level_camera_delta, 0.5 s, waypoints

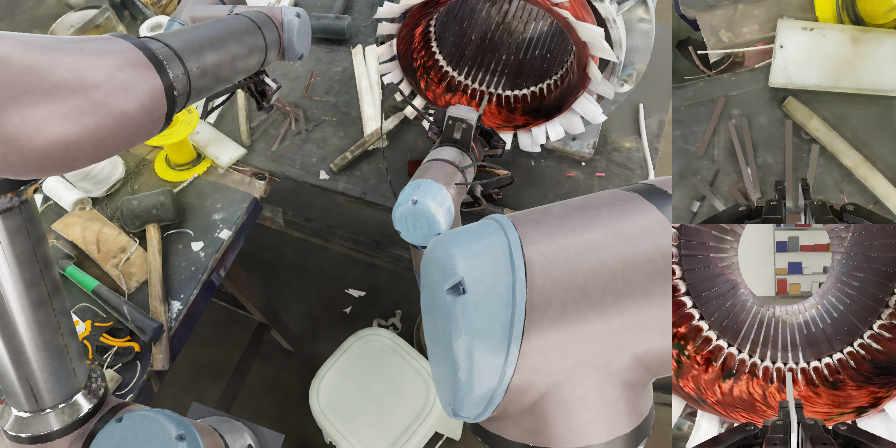R 140 664 563, 38 41 83, 91 2 -42, 5. L -269 713 711, 0 100 -1, -79 0 61, 14. Camera 758, -14 86 49, 99 16 0

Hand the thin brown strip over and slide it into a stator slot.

R505501504501500500495 L500519496500500500499
